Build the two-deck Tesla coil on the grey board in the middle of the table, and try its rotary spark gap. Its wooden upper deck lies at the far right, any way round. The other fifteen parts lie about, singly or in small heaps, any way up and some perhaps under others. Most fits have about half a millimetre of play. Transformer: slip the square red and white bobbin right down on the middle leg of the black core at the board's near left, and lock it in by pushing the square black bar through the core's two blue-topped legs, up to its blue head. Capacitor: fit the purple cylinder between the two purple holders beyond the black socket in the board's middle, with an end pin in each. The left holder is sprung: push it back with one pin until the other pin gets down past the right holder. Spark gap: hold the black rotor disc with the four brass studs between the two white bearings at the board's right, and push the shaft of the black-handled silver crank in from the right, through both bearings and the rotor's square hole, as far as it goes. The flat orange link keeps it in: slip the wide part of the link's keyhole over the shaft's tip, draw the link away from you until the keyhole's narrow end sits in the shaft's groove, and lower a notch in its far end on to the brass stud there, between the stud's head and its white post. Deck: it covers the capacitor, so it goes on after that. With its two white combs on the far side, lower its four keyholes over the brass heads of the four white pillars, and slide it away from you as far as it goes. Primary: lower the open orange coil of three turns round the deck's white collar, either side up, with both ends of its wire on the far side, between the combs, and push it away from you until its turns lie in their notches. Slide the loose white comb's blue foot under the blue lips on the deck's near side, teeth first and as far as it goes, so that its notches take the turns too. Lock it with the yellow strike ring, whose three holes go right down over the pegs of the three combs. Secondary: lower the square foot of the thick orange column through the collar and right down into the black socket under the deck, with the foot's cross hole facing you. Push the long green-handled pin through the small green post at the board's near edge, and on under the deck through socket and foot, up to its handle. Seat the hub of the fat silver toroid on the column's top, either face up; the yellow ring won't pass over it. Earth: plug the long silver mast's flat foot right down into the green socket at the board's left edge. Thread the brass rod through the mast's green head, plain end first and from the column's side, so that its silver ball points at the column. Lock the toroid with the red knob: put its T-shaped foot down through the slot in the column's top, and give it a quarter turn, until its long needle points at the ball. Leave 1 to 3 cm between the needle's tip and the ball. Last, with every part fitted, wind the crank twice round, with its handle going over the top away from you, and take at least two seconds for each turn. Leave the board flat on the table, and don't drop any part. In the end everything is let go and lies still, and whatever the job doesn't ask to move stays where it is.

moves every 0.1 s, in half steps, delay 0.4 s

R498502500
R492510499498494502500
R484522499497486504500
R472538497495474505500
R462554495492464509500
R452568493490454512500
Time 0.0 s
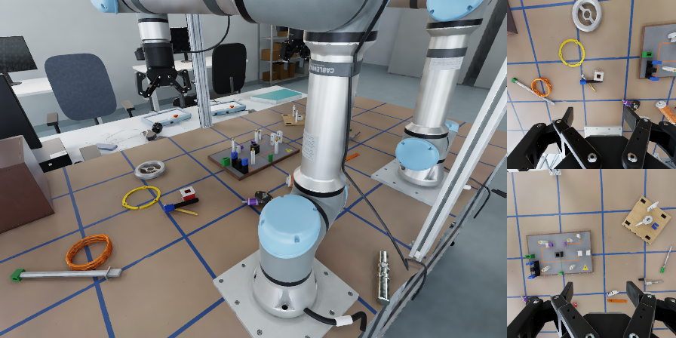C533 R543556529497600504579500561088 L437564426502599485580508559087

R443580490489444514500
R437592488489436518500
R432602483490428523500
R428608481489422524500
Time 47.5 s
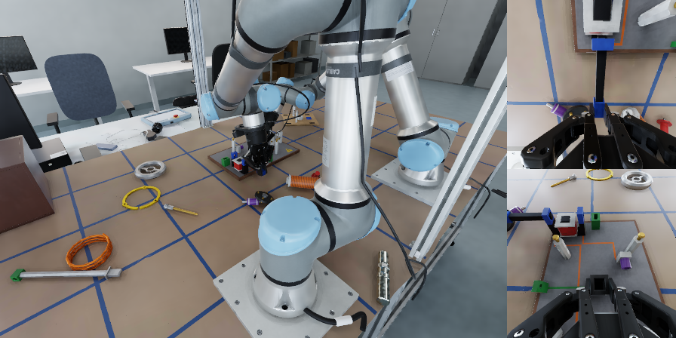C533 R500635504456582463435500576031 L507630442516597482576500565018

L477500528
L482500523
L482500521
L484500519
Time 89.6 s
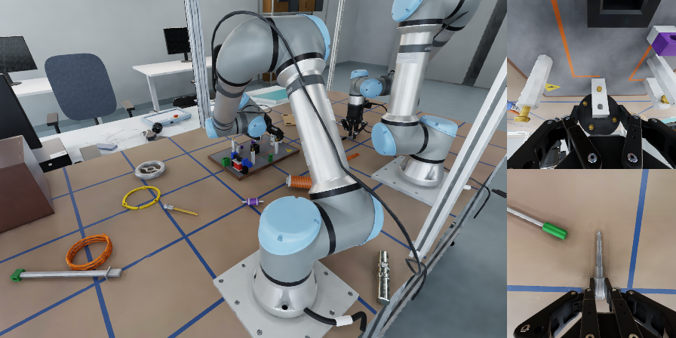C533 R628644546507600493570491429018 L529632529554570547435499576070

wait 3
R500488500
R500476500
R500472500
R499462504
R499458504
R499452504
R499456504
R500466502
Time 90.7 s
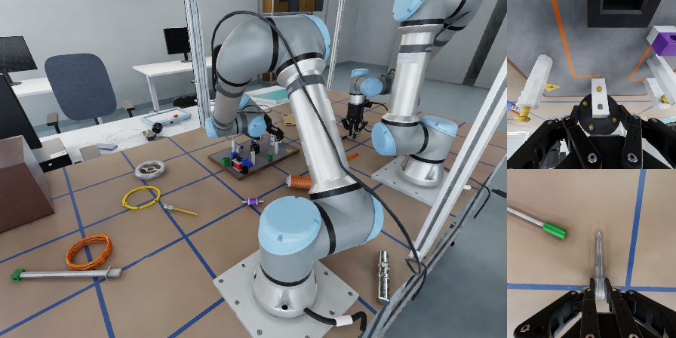C533 R628641546507600493570490429018 L529632529554570547435499576070

R500478502
R502486502
R502492502
R501494504
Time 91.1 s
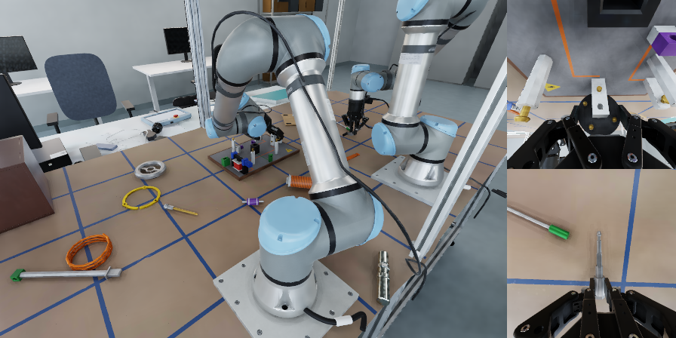C533 R628637546507600493570490429018 L529632529554570547435499576070

R499496504
R499496504
hold
hold
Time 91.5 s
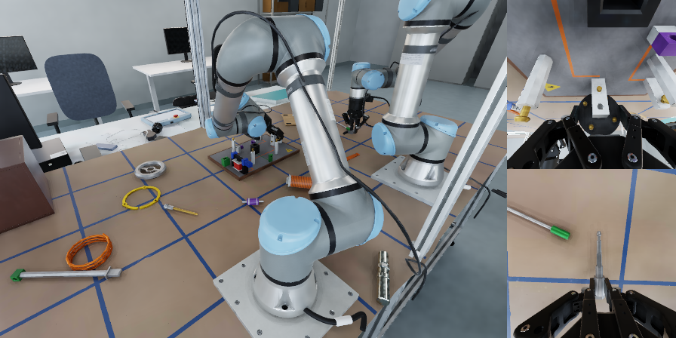C533 R628635546507600493570490429018 L529632529554570547435499576070

hold
hold
hold
R498502500500498500490
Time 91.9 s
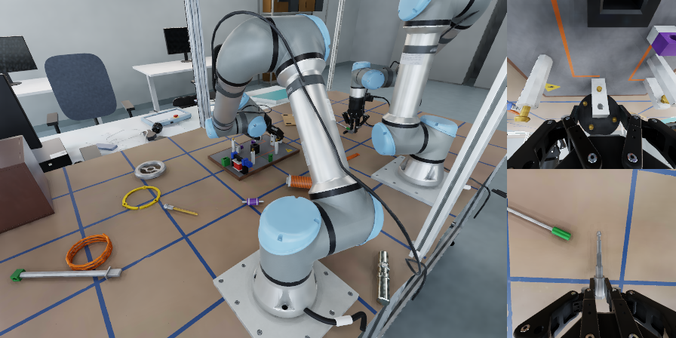C533 R628635546507600493570491429018 L529632529554570547435499576070

R491500502500490500490
R482500507502478502490
R471498513506462503490
R460498519507446505490
R449496523509430506490
R438494527511418506490
R428492529513406504490
R419490530515398505490
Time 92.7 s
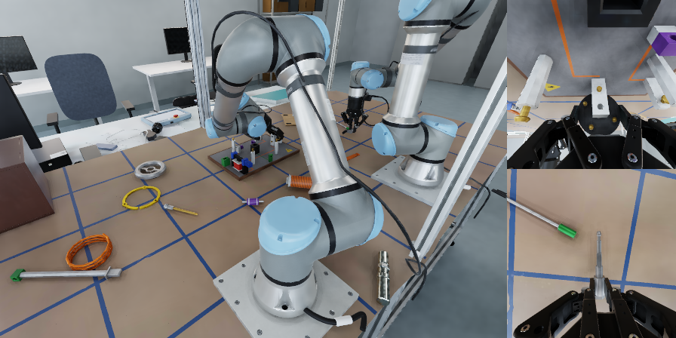C533 R625634547506600495577492437018 L529632529554570547435499576070

R413488529516392503490
R409486528518390501490
R406484525518388499490
R407484522519390497490
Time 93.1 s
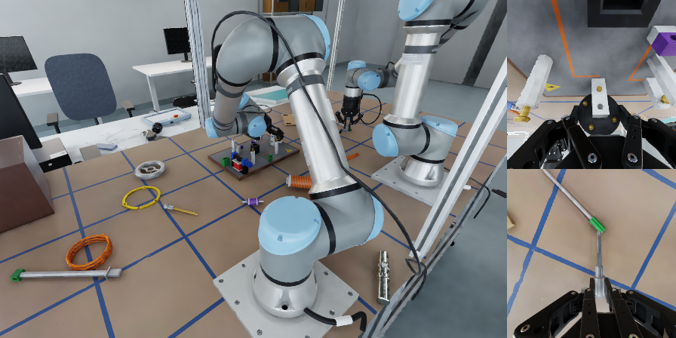C533 R618634551504600502594497467018 L529632529554570547435499576070

R409484518519394497490
R414484513519402497490
R421486510517412497490
R431488508517424497490
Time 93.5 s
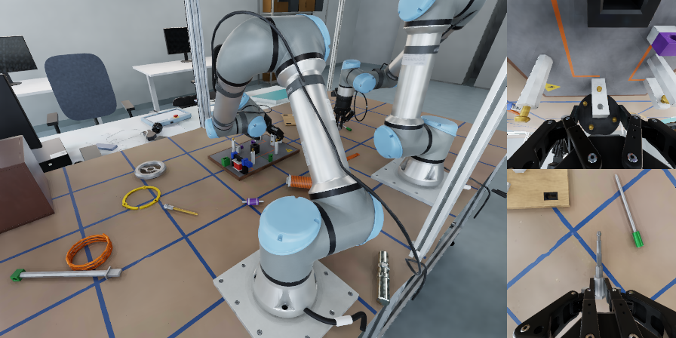C533 R607632554501599511599498513018 L529632529554570547435499576070

R442490506513438496490
R459492503511454496490
R473494501507470497490
R486498501504482499490
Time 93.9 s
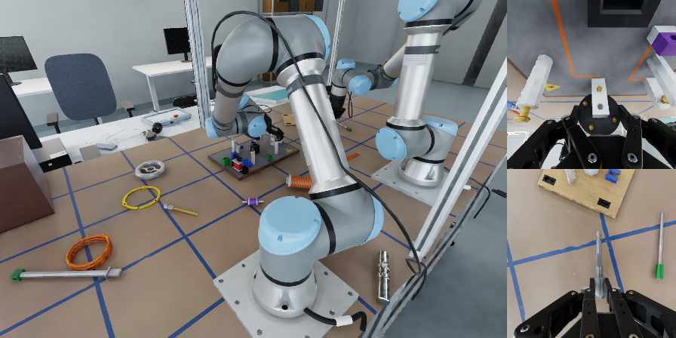C533 R597630556496598518586494551018 L529632529554570547435499576070

R492500501502492498490
R496500501
hold
hold
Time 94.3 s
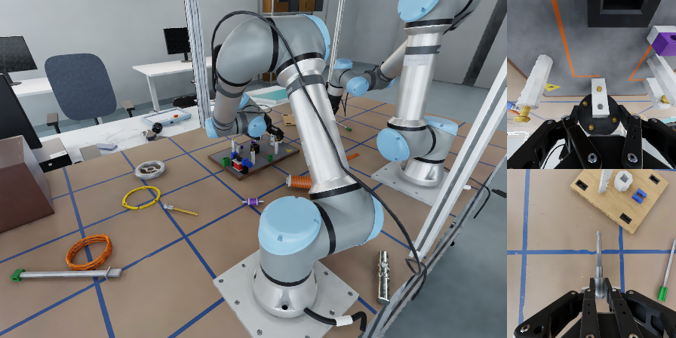C533 R592629556494598521575491565018 L529632529554570547435499576070

hold
R498502500500498500490
R492502501502490500490
R480502500504476499490
